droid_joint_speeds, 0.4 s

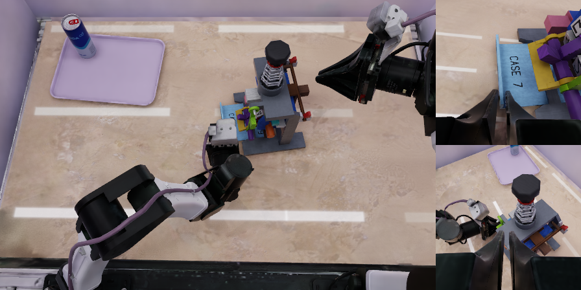R joints -3 86 90 -37 -67 -26, 364 -180 341, 40 89 -21, 90 -42 -10, 7. L joints -56 123 56 44 -54 -24, 376 -2 32, 97 4 -25, 6 -99 9, 8. Camera 1 -10 907, 37 3 -93, 2 -100 -2

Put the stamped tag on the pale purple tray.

[-0.11, -0.31, -0.21, -0.21, 0.30, 0.08, 0.86, 0.23, -0.38, -0.05, -0.75, 0.40, -0.27, 0.92]
